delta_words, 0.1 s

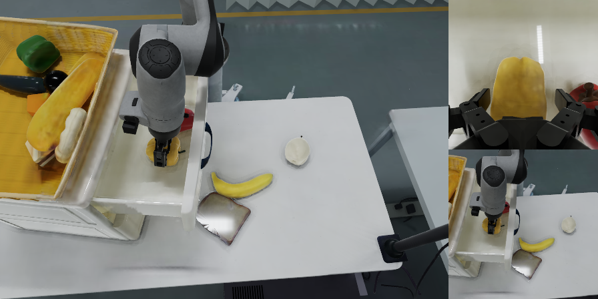R -150 673 364, -14 99 2, 10 0 99, 85. Camera 865, 0 88 47, 100 -1 0

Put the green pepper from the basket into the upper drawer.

R right 4 up 38 tipaway 0 open 1
